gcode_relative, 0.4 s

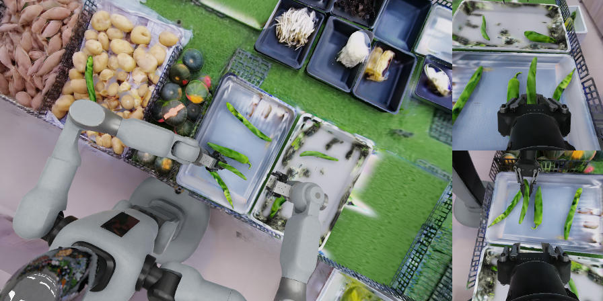R 424 -401 184, 2 30 -95, 99 10 5, 51. L 398 -211 64, 5 -53 -85, -100 1 -7, 21. Camera 392 -215 1354, 6 2 -100, 44 -90 0

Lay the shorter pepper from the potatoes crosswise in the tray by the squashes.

T1 G91 G1 X0.0 Y0.0 Z0.0 A0.0 B0.0 C0.0 S51.5
T2 G91 G1 X10.2 Y5.6 Z-5.1 A2.9 B-2.6 C-1.0 S0.4
